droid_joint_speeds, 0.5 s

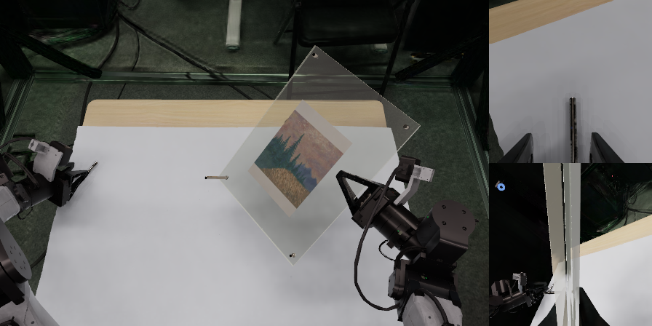R joints -17 63 26 29 -55 42, 328 -185 226, 78 62 -8, 36 -55 -75, 5. L joints 33 120 69 -5 47 49, 451 379 32, 72 -40 -57, -50 -87 -2, 39. Camera -4 -15 849, 50 1 -86, 0 -100 -1

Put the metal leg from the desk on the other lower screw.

[0.00, 0.00, 0.00, 0.00, 0.00, 0.00, 1.00, 0.00, 0.01, 0.00, 0.01, 0.00, 0.01, 0.60]
